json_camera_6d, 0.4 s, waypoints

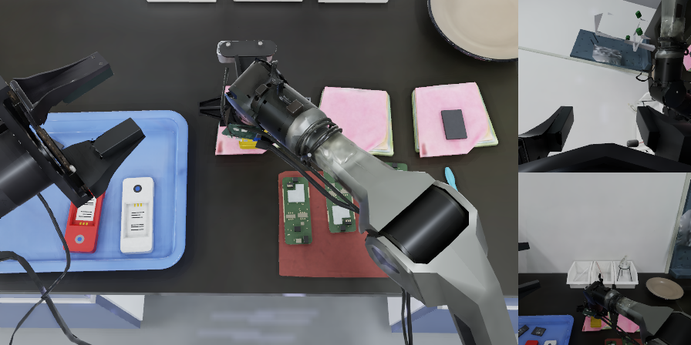R -10 -96 892, -3 0 100, -100 4 -3, 48. L -130 -60 492, 77 -58 26, 13 54 83, 71. Camera 854, -1 -38 -93
{"right": {"position": [-0.010, -0.096, 0.892], "rotation": [0.036, 0.999, -0.003, -0.999, 0.036, -0.033], "gripper": 0.048}, "left": {"position": [-0.130, -0.060, 0.492], "rotation": [0.624, 0.609, -0.489, 0.130, 0.536, 0.834], "gripper": 0.071}}

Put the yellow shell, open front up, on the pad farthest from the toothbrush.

{"right": {"position": [-0.009, -0.087, 0.908], "rotation": [0.044, 0.999, -0.027, -0.999, 0.044, -0.013], "gripper": 0.003}, "left": {"position": [-0.130, -0.060, 0.492], "rotation": [0.624, 0.609, -0.490, 0.131, 0.537, 0.834], "gripper": 0.072}}
